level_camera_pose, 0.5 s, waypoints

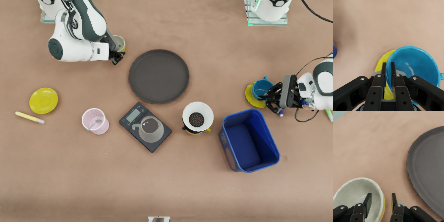R -213 981 623, 45 75 48, 56 18 -81, 38. L 401 972 384, -59 76 29, 24 -17 95, 10. Camera 1038, 0 95 32, 100 0 0
R447745406545575548556518419038 L600743346441576529524483595010

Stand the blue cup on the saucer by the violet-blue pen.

R446738405546575548555518419000 L601735346442576529524483595042
